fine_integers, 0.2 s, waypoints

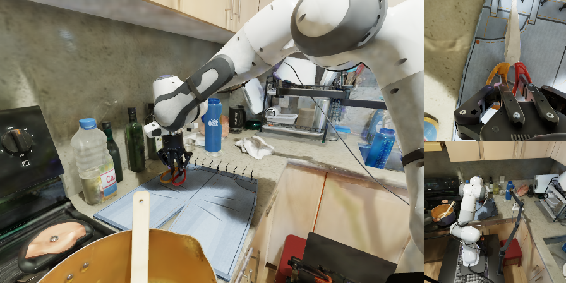R 661 -157 56, 1 -10 -99, -97 -24 2, 26. Camera 201 372 432, 47 -81 -34, -86 -51 1
66121,-15691,5567,24117,-18933,1054,2642

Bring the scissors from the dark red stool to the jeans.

68977,-15552,3347,24876,-19175,-59,0
